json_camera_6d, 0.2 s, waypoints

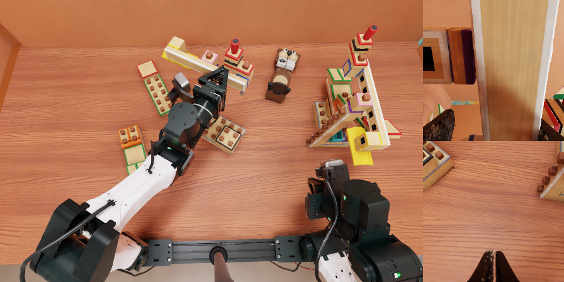R 253 105 612, -11 -38 92, 98 -16 5, 0. L 29 -157 602, 48 -83 28, -2 -33 -95, 57. Camera 796, 0 -34 -94
{"right": {"position": [0.253, 0.105, 0.612], "rotation": [-0.130, -0.909, -0.396, 0.985, -0.165, 0.055], "gripper": 0.000}, "left": {"position": [0.029, -0.157, 0.602], "rotation": [-0.875, -0.452, 0.173, -0.018, -0.326, -0.945], "gripper": 0.057}}

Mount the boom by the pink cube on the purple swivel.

{"right": {"position": [0.253, 0.105, 0.612], "rotation": [-0.131, -0.909, -0.396, 0.985, -0.165, 0.054], "gripper": 0.000}, "left": {"position": [0.022, -0.145, 0.598], "rotation": [-0.873, -0.457, 0.168, -0.015, -0.319, -0.948], "gripper": 0.058}}
